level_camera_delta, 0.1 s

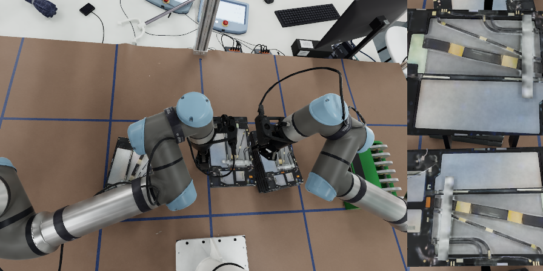R 307 754 270, -25 97 -1, -7 0 100, 0. L 135 767 256, 24 97 1, 7 -1 -100, 88. Camera 980, 16 92 37, 99 -17 0

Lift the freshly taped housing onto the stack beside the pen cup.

R471502492500501501500 L479500498500502499500
